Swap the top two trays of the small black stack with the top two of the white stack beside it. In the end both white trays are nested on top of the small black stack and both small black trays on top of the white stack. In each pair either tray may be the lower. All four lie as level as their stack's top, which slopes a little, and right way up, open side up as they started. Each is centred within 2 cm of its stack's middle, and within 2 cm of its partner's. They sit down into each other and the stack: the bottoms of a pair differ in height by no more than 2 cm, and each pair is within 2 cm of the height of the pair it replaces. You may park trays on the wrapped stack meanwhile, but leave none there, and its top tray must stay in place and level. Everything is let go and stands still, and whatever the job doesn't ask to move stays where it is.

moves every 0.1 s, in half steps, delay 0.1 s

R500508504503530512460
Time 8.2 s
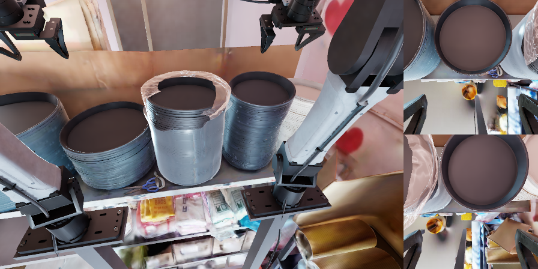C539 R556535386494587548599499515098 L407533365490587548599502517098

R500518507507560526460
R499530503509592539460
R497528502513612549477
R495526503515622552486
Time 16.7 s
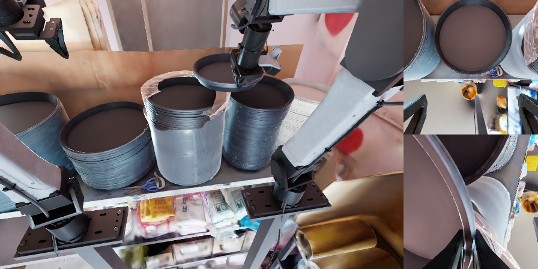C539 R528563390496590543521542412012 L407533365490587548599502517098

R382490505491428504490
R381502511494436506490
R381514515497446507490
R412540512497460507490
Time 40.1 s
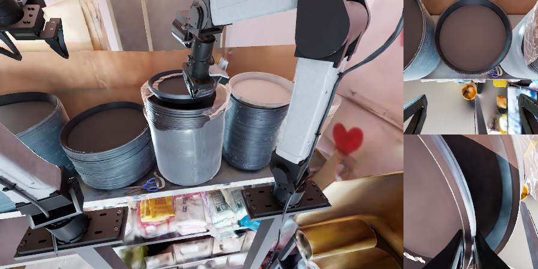C539 R493571388486594531536534413012 L407533365490587548599502517098

R550418496495498496490
R591444505495500496490
R626464511495502496490
R649486513495504496490
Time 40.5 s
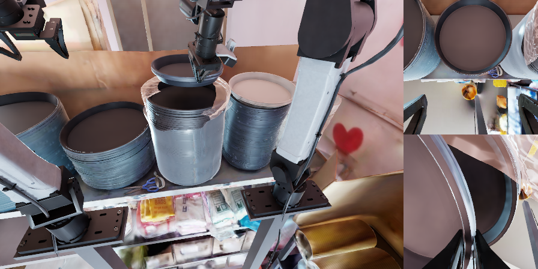C539 R501558392485593534533537413012 L407533365490587548599502517098

R652502514495506496490
R647518510492504495490
R640524510491504497490
R637522513492506498490
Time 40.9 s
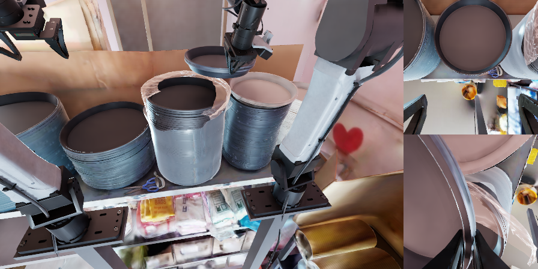C539 R527554397490592537523539411012 L407533365490587548599502517098

R635518513492506498490
R631516515493508500490
R629516519492508503490
R627516527492510503490
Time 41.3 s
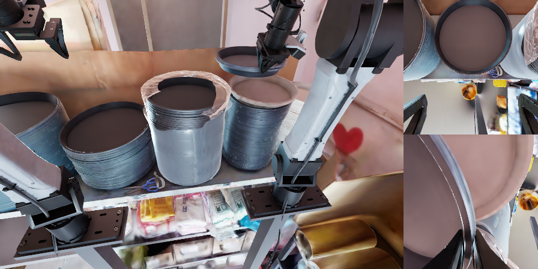C539 R552555401497593538512538408012 L407533365490587548599502517098

R626518533493510504490
R625518531493512504490
R625518531493512507490
R626516533493512507490
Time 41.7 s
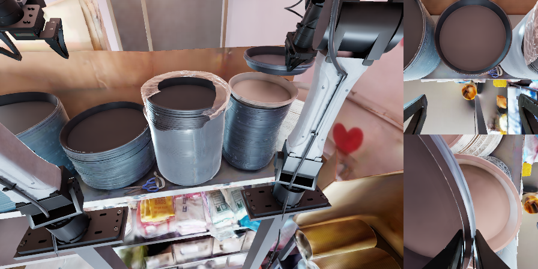C539 R576555406502593537500537407012 L407533365490587548599502517098

R626518533494512509490
R628522536495512508490
R630522539497512507490
R619540544502510503490
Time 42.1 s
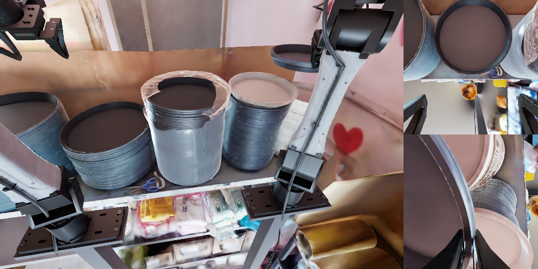C539 R601555413508593537489538408012 L407533365490587548599502517098

R606558550506508501490
R566604539507506503490
R541634540508506502490
R509648525505504504490
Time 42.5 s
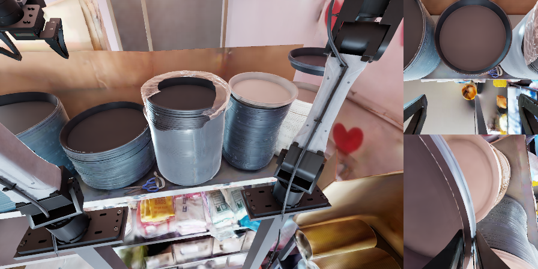C539 R617564418512592537482539410012 L407533365490587548599502517098

R494634513503504505490
R494590513507502503490
R498562511508502502490
R497540509506500501490
